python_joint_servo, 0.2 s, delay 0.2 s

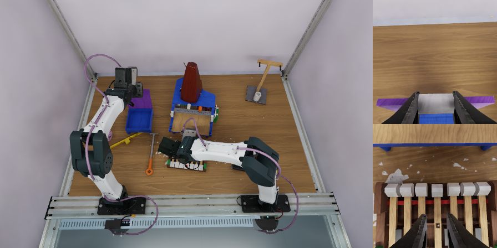R joints 67 110 80 -50 30 73, 231 21 84, 52 -7 -85, -14 -99 -1, 18. L joints -6 101 82 -25 -4 -3, 495 262 196, 73 -2 -68, -2 -100 0, 30. Camera -146 26 968, 50 0 -87, -1 -100 -1
right.servo_j([1.172, 1.926, 1.391, -0.868, 0.531, 1.268])
right.gripper.move(0.018)
left.servo_j([-0.107, 1.755, 1.434, -0.431, -0.062, -0.056])
left.gripper.move(0.030)

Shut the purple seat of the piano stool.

left.servo_j([-0.115, 1.642, 1.307, -0.417, -0.075, -0.069])
left.gripper.move(0.026)
